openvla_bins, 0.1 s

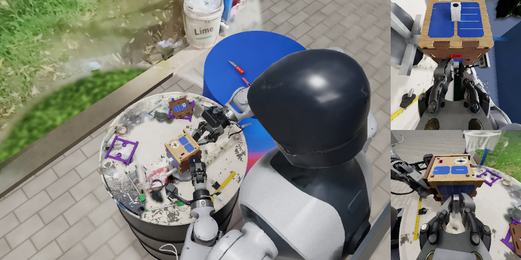R -2 45 1215, -78 62 -6, -58 -69 42, 15. L 7 115 1170, -11 -85 52, -1 -52 -85, 12. Camera 1192, 0 -52 -86

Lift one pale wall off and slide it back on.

129 127 128 128 128 128 32 128 128 128 128 128 128 0
